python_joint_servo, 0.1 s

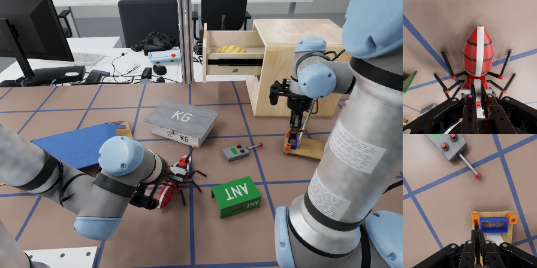R joints 77 -88 124 -126 -95 -81, 442 -365 104, -3 -8 -100, 93 -38 0, 8. L joints -120 -96 -152 11 93 -186, 302 59 64, 48 -21 -85, 40 92 0, 11. Camera -168 -14 644, 76 -4 -65, -5 -100 -1
right.servo_j([1.340, -1.539, 2.171, -2.203, -1.663, -1.407])
right.gripper.move(0.008)
left.servo_j([-2.090, -1.684, -2.660, 0.187, 1.629, -3.239])
left.gripper.move(0.011)

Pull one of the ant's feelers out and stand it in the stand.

right.servo_j([1.340, -1.522, 2.184, -2.232, -1.663, -1.407])
right.gripper.move(0.000)
left.gripper.move(0.000)
